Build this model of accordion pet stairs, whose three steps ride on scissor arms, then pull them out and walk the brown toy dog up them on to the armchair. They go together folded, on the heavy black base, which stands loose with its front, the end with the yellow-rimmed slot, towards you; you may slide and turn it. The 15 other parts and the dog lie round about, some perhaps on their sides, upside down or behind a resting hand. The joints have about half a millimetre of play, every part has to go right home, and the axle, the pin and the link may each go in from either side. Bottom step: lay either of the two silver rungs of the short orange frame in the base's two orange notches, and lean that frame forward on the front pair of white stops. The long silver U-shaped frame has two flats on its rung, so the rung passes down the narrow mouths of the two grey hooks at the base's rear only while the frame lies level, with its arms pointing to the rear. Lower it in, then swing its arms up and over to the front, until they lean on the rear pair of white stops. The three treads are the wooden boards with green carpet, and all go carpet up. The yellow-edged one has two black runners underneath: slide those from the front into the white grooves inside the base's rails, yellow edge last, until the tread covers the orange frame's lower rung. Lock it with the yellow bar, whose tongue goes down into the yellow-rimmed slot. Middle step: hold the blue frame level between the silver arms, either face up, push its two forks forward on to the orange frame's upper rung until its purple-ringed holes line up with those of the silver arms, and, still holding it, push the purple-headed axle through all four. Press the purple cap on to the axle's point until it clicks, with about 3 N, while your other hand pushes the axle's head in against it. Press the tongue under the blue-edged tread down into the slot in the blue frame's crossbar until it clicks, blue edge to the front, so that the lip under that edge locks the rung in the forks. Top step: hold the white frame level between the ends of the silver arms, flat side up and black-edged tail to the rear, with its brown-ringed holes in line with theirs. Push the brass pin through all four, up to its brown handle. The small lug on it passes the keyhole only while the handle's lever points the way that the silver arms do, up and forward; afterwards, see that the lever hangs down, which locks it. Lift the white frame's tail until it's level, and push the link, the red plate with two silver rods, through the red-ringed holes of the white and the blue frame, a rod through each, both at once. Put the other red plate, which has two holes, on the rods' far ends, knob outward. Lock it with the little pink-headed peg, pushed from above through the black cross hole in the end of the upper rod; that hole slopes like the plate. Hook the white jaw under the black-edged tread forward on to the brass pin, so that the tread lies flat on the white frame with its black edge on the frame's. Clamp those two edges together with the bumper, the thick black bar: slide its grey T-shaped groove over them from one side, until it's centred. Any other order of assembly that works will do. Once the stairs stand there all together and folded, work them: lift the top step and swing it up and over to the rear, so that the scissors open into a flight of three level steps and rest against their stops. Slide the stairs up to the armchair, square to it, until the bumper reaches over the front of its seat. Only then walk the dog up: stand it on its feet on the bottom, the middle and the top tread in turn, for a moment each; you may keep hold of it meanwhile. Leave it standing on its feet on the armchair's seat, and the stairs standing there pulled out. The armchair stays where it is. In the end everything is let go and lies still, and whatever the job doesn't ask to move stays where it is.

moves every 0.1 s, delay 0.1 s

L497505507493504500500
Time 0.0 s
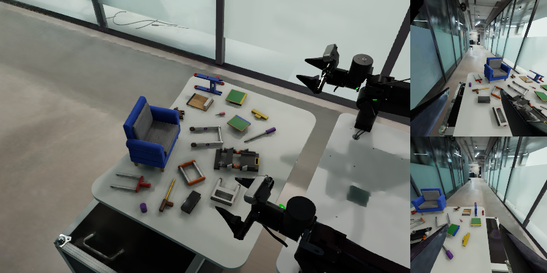C549 R583702503411502546546497589094 L512699374415502553553498585093

L495509515487509501500
L494507519484512504500
L494501520484513506500
L494501520484513506500
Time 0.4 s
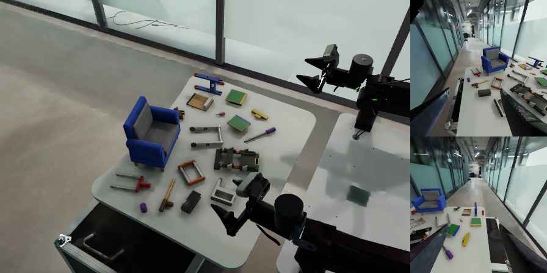C549 R583702503411502546546497589094 L510705379421515560561510578093

L494502520483513506500
L493504519483512505500
L493505519483512505500
L494505520484513505500
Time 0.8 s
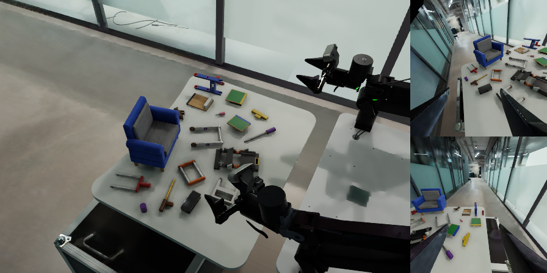C549 R583702503411502546546497589094 L507709386430528566571528564093

L494506520484513505500
L494506519483513504500
L494508519483513503500
L495511519482513503500
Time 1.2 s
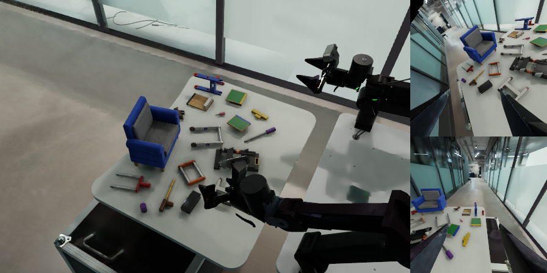C549 R583702503411502546546497589094 L504713393439541568579542545093

L496512518482513502500
L495512517482512502500
L494512516482512502500
L494513516482512502500
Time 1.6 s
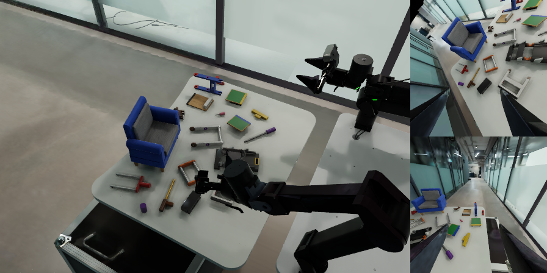C549 R583702503411502546546497589094 L502718401450556566584550521093

L494512516482512503500
L495512516482512502500
L495513515482512502500
L495513515482511502500
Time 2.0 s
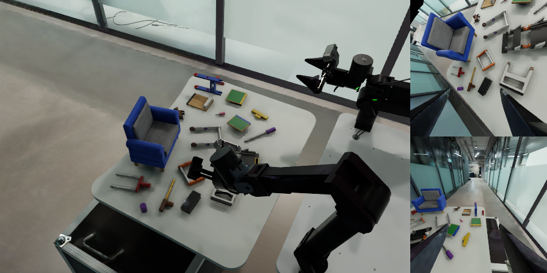C549 R583702503411502546546497589094 L499723408458569559584554496093

L495513514481511502500
L495512514481512502500
L495513514481512501500
L496513514482512501500
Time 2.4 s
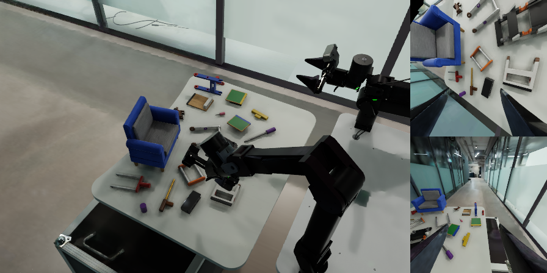C549 R583702503411502546546497589094 L496728415464581546581552471093

L496513513482512501500
L496513513481511501500
L496512513481511501500
L496512512481512501500
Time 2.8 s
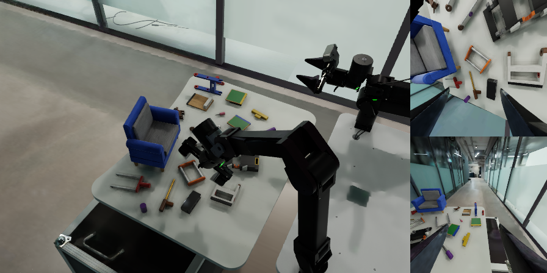C549 R583702503411502546546497589094 L494733422469590532574544449093

L496512511481512501500
L496512511481512501500
L497512512481512500500
L496512511481512500500
